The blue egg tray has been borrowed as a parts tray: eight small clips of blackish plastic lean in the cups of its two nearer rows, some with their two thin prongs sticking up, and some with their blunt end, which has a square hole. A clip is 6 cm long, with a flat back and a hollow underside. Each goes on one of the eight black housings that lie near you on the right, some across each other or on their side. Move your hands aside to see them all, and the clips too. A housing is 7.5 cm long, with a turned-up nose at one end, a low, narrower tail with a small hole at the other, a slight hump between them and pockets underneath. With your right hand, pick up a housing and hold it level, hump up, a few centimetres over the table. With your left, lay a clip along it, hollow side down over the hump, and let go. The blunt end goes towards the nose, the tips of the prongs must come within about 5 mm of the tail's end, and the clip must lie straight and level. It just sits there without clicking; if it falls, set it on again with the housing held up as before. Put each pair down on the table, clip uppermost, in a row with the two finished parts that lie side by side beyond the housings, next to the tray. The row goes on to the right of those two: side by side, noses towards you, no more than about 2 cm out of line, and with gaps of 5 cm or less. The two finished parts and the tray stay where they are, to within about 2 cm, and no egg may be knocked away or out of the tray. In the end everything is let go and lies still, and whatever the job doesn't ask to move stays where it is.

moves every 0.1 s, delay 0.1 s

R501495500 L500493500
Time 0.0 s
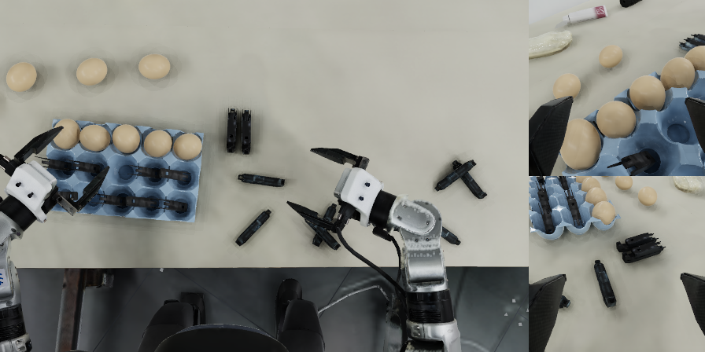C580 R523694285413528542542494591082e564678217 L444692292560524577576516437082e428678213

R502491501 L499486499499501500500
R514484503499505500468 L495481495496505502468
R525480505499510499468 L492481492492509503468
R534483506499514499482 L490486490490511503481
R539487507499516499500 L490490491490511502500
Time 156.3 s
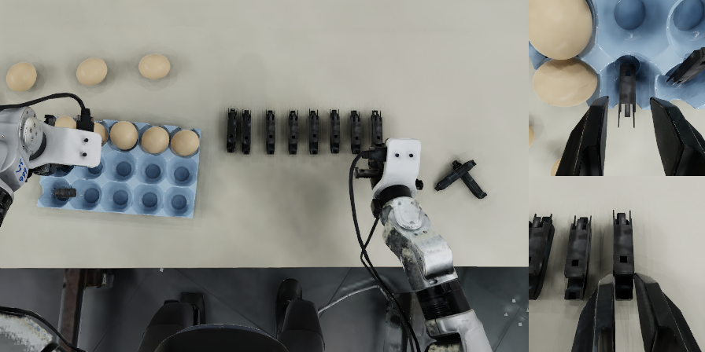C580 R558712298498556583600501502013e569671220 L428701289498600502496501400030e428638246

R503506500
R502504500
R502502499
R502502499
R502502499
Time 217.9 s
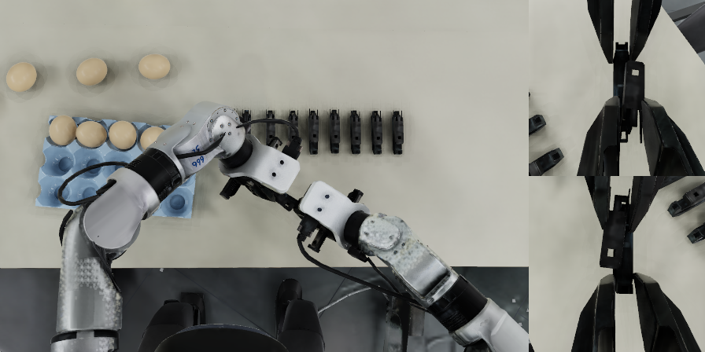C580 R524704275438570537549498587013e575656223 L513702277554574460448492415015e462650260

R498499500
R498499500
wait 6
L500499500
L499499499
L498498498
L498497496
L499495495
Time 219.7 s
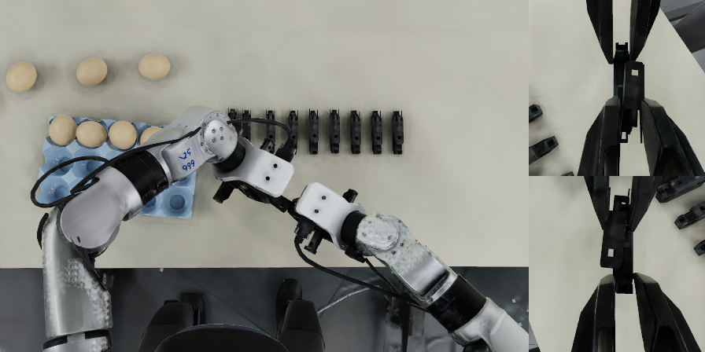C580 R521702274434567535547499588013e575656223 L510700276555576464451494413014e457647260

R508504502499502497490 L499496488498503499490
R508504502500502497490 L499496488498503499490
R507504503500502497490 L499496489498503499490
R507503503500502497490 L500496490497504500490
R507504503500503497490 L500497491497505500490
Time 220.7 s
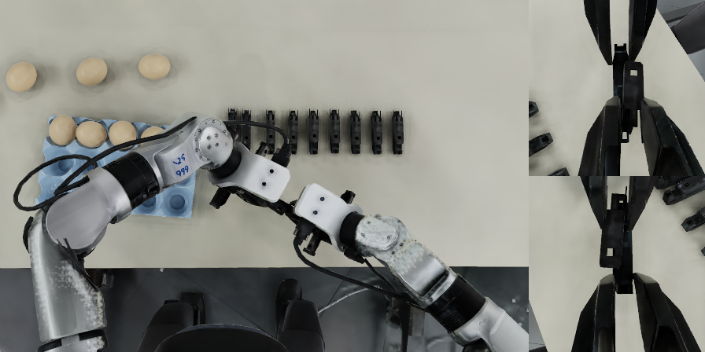C580 R521702273433567533545501589013e575656224 L509699274555576465452494412014e454645260

R508504505501503497490 L502498493498503499490
R508503505501503497490 L502498494498503499490
R509503505501503497490 L502498494498503499490
R508503505501503497490 L502498494498503499490
R508503505501503497490 L502498494498503499509
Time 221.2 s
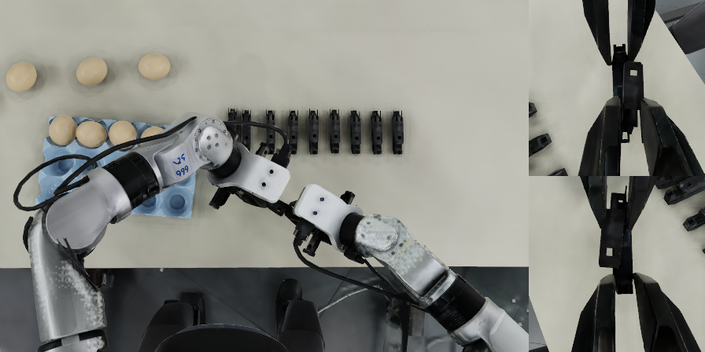C580 R520702273433567533545501589013e575656223 L509699274555576465452494413014e454645260

R508503505501503497490 L502497494498503499500
R508503505501503497490 L502497495498502499500
R497496502502499502490 L502499500
R496496501502498502490 L502499500
R497497501 L501499501
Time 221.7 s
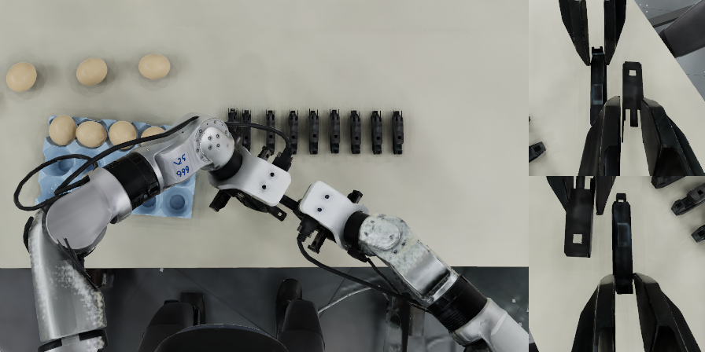C580 R524704274437569536549499587013e575656223 L510698272554574461449492414014e454645260

R499498500 L500499502
R499499500 L500499501
hold
hold
hold
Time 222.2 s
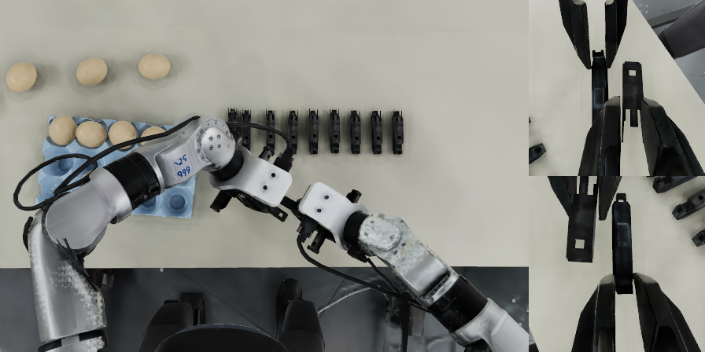C580 R523704274437569536548499588013e575656223 L510698272554574461449492414014e455645260

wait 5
L501500503499499499500
L503500505498498499500
L505502508496497498500
L505503508494496497500
L505503508495496497500
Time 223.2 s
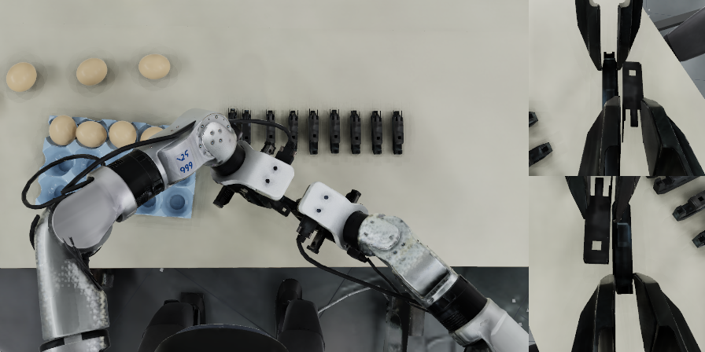C580 R523703274437569536548499588013e575656223 L511698274557573461452491413014e456646260

L503502506497497498500
L502503504498498499500
L501505504497499499500
L501505502
L500505502
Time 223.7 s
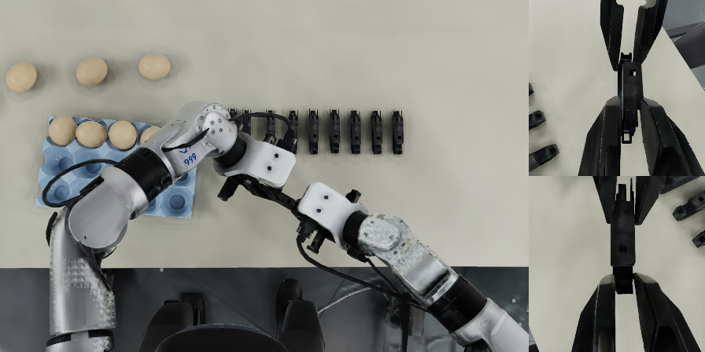C580 R523703274437569536548499588013e575656223 L513699277560569460455488412014e460649260

L499505501
L500506500
L499506499
L499504498
L499504498
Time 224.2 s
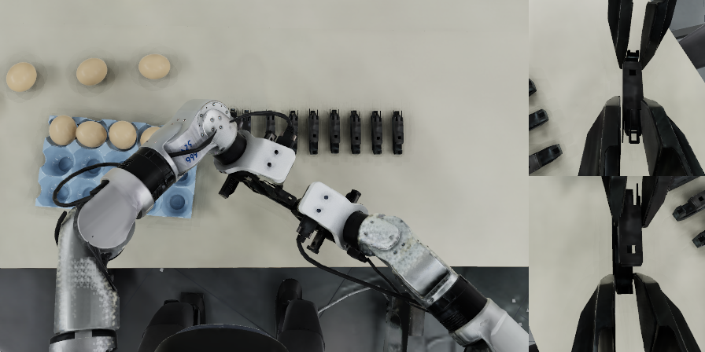C580 R523703274437569536548499588013e575656223 L513700277561569460455488411014e461651260

L499503498
L499503498
L499503498
L499503499
L499502499
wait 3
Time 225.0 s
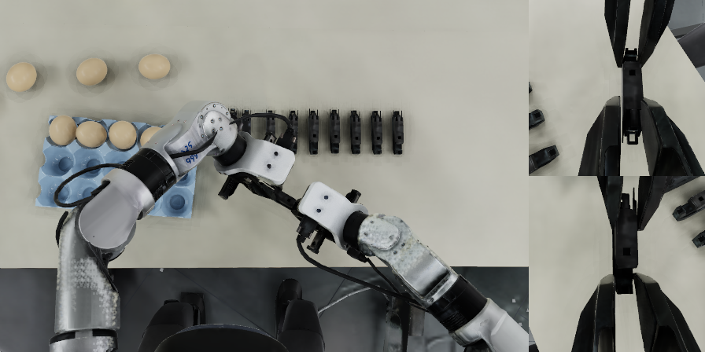C580 R523703274437569536548499588013e575656223 L513701277560569460455488412014e461651260

hold
L499500500
L498501499500499501500
L498502499
L499502499
L500503500
L500503500
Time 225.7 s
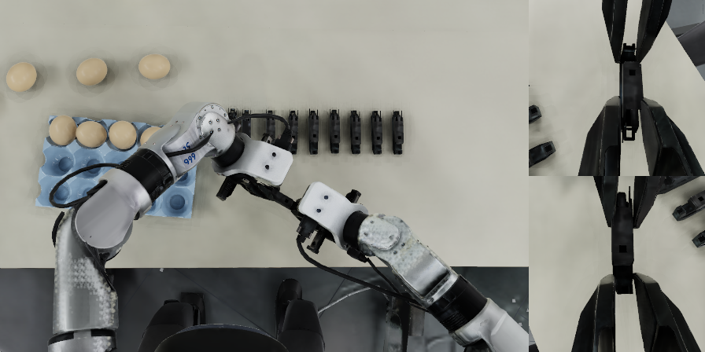C580 R523703274437569536548499588013e575656223 L512701277560569460456487411014e460651260

L501503500
L501502499
hold
hold
hold
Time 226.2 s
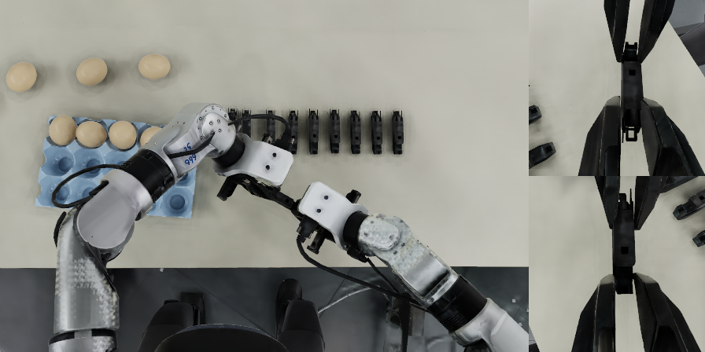C580 R523704274437569536548499588013e575656223 L512702277560569460456487411014e461651260

L500501499499500500514
L500501499499500500506
hold
hold
hold
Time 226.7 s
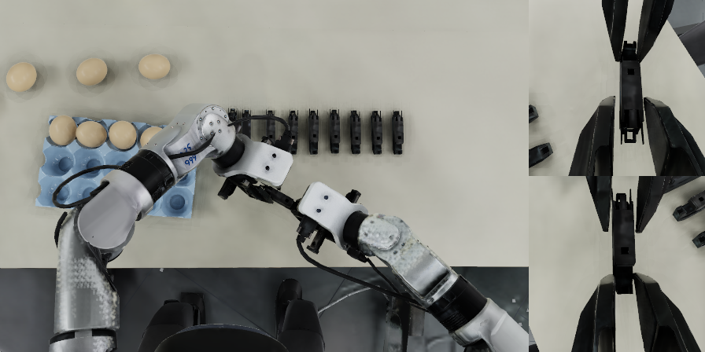C580 R523703274436569536548499588013e575656223 L512702277560569460456487411020e461652260

hold
hold
L501499500500500499507
L501499500500500499507
hold
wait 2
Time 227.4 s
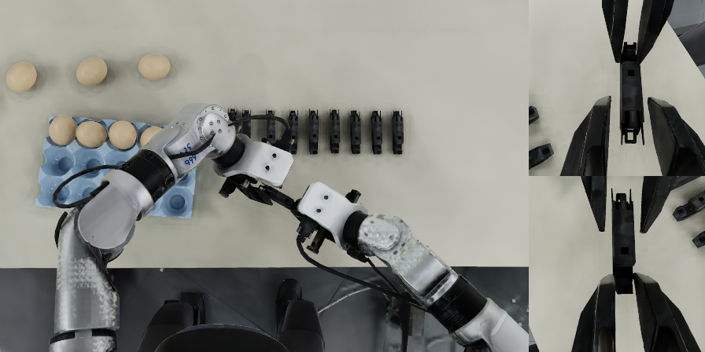C580 R523703274436569536548499588013e575656223 L512702277560569460456487411027e461652260

hold
L500500500500500500507
L500500500500500500507
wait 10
L498495501
L495491503
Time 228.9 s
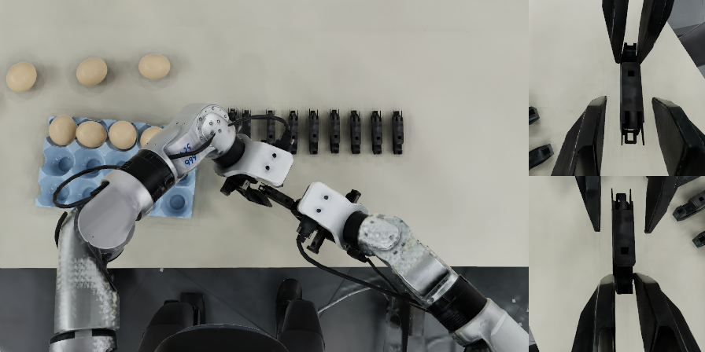C580 R523703274437569536548499588013e575656223 L512702277560569460456487411033e459651260

L487482507499496497500
L481475512499493494500
L476473514499489491500
L475474514499488489500
L481480511499491491500
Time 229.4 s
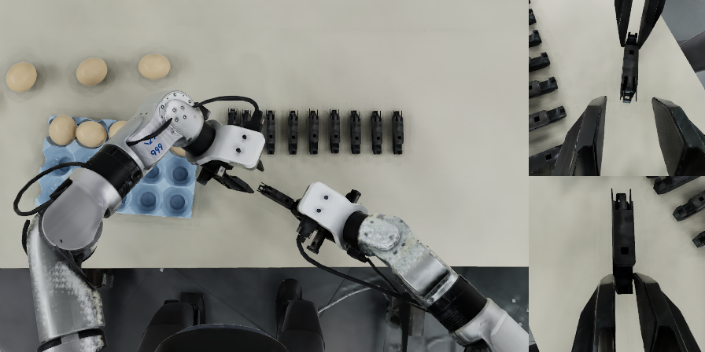C580 R523703274437569536548499588013e575656223 L502693283571563468468489406033e450648258

R505500503500503500490 L479484506500490493500
R509500505500505500490 L473484504501487494500
R510501505500506499490 L474487503501487496500
R516501508500510499490 L477489496501489499500
R523501511499514499490 L472490494502487501500
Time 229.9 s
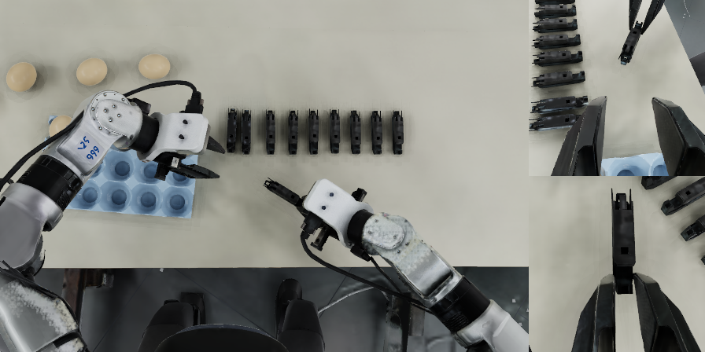C580 R527703276440569540554497584013e576655222 L491687285580558482484492402033e436644252

R524501511499514499490 L471491494502487502500
R527500514500516500490 L475494487502488506500
R533500517500519499490 L473497483502487510500
R526500514500515499490 L479500486501491508500
R527499515500516499490 L482505482500493510500
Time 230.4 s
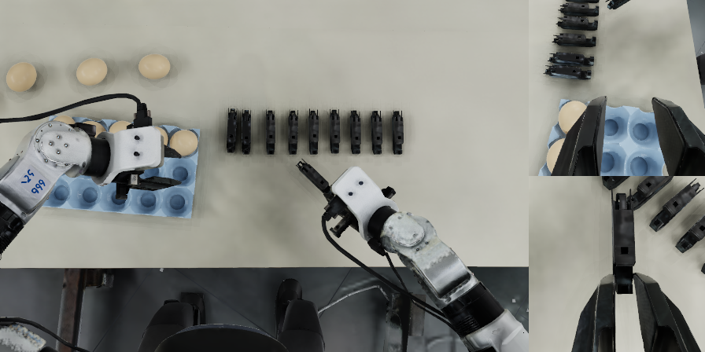C580 R539704281452570553572497569013e577653220 L476684281576565502507495400033e425637241

R532501515499519499490 L478506481501491514500
R526501511499515499490 L481504483500493512500
R529501512499516499490 L488506486499496509500
R534501515499519499490 L490505490499496507500
R528502512499515499490 L490503493500496506500
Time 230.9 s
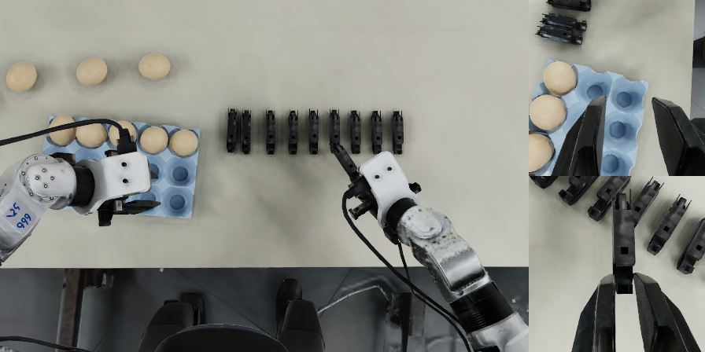C580 R551704287468571562587496550013e577653220 L469685275566575510518497402033e421633233

R528502512499516499490 L496503496500499503500
R532500516499519499490 L498503499
R527499513499515499490 L498502500
R529500513499516499490 L499502500
R534501514499519498490 L499502500
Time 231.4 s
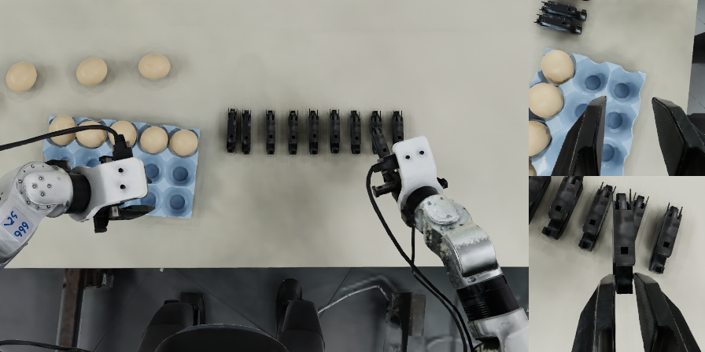C580 R561704291482573566595495531013e576654221 L468685274564576510519497402033e420633231

R527500512499515499490
R526502510499514499490
R525503510499514499490
R523504509499513499490
R518509505499509499490
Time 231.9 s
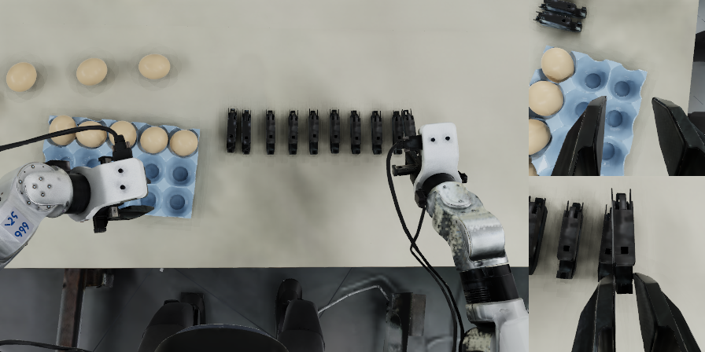C580 R573705296500573568600494507013e575657225 L468685274564577510519497402033e420633231

R512512503499506499490
R509512503500504499490
R508508503500503499490
R506507502
R503507501
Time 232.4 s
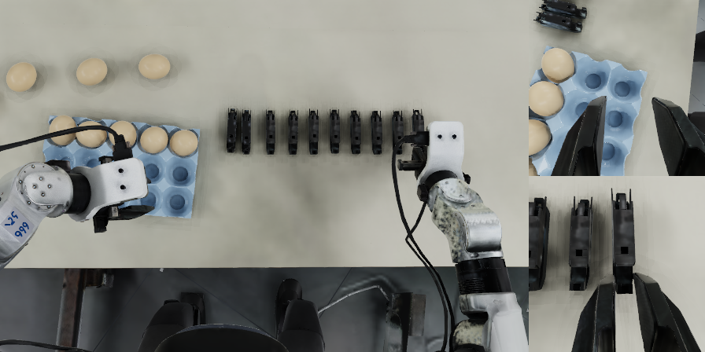C580 R576710296504575567600494501013e573659227 L468685274564577510519498402033e420633231

R502507501
R502507501
R503506500
R503504500
R502502499
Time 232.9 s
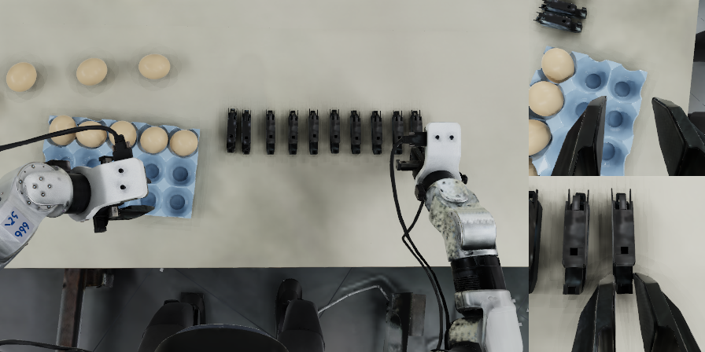C580 R576713297504574567600494501013e573661227 L468685274564577510519498402033e420633231

R502502499
R501502499
R502502498
R502502498
R501502498
R501502498
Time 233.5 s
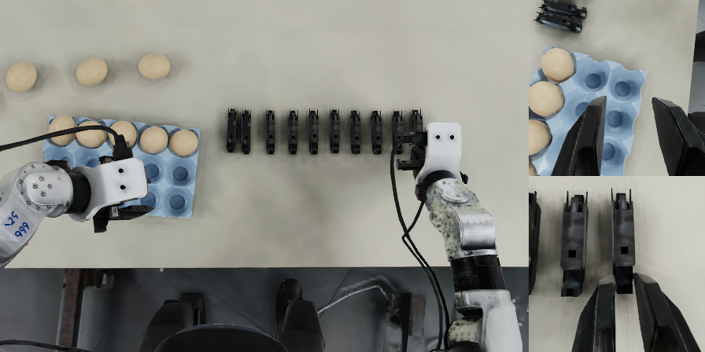C580 R576713297504574567600494501013e573661227 L468685274564577510519498402033e420633231

R501502498
R501502498
R501502498
R501502498
R501502498
R501501499
R501501499
R501501499
R500501499
R500501499500500500515
R500501499500500500515
R500501499500500500511
R496502500
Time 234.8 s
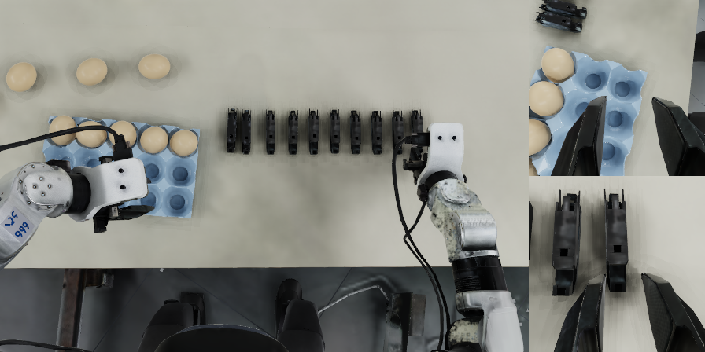C580 R577712297506574567600492500026e573660227 L468685274564577510519498402033e420633231

R496502500
R496502500
R496501500
R497501500
R497496497
R498490495
R499478490
R502465489
R506451485504500500500
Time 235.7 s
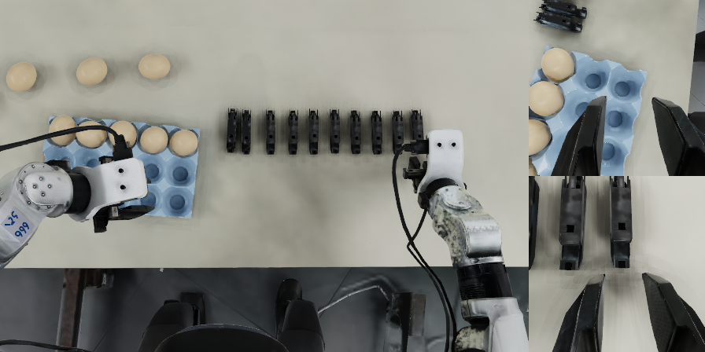C580 R577710291505577563600492501026e575656223 L468685274564577510519498402033e420633231

R507444481505500501500
R505450484506500502500
R500455494508499502500
R497466507509499502500
R496475513509499501500e500495498
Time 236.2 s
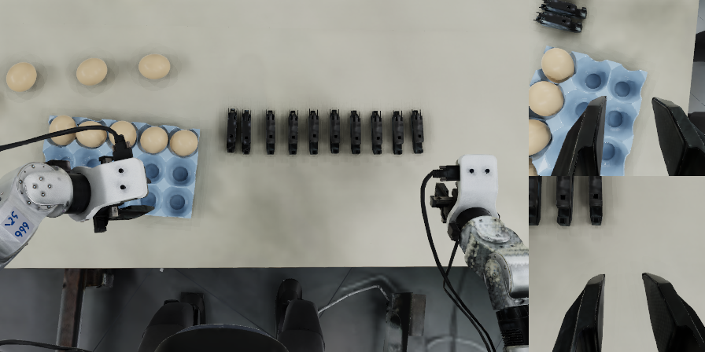C580 R581696279506578562600492501026e578643214 L468685274564577510519498402033e420633231

R497483514508500501500
R501487510505500500500
R503488509504500498500
R503489508504500498500
R502493505503500499500
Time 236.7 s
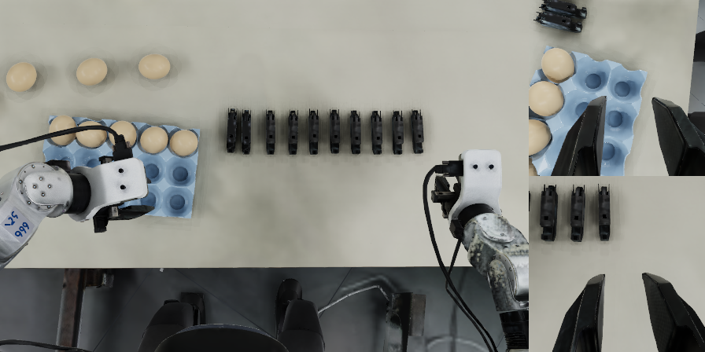C580 R580693282504576565600494501026e578642213 L468685274564577510519498402033e420633231

R502494504
R501496503
R501498501
hold
hold
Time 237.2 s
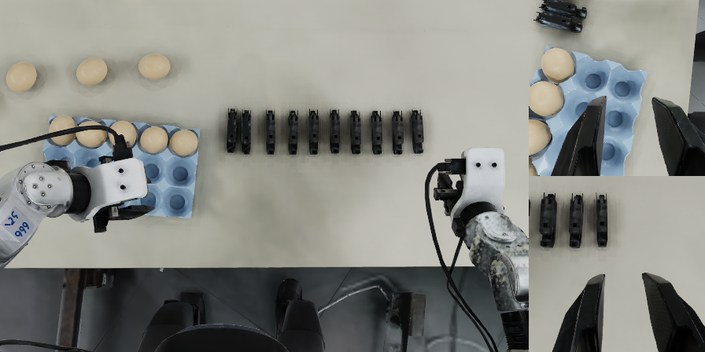C580 R580692283504574567600494501026e578642213 L468685274564577510519498402033e420633231

hold
hold
hold
hold
hold
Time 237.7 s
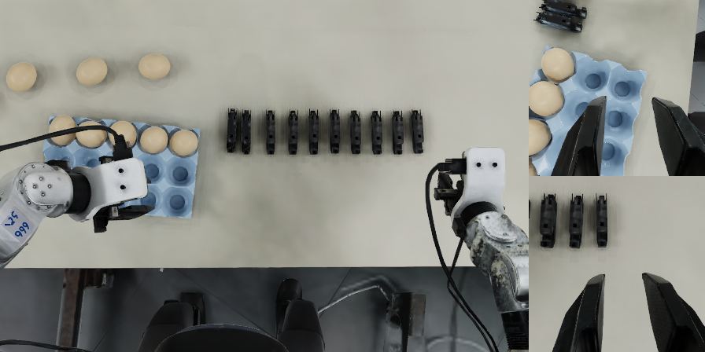C580 R580692283504574567600494501026e578641213 L468685274564577510519498402033e420633231

hold
hold
hold
hold
hold
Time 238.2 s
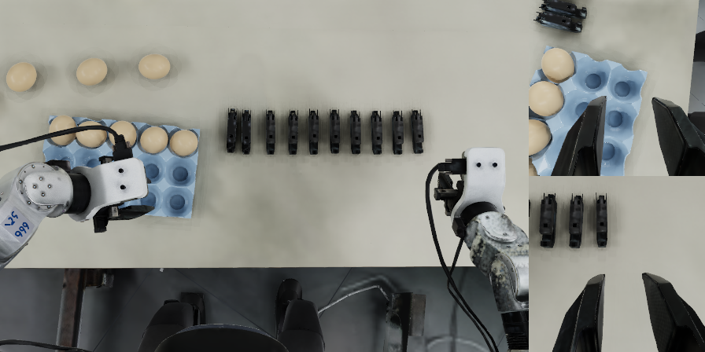C580 R580692283504574567600494501026e578641213 L468685274564577510519498402033e420633231

hold
hold
hold
hold
hold
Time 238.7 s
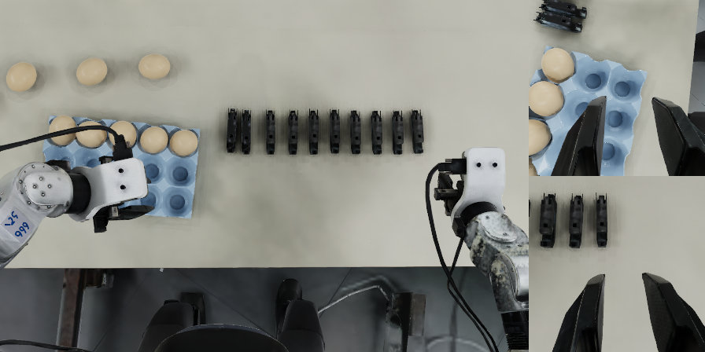C580 R580692283504574567600494501026e578641213 L468685274564577510519498402033e420633231

done
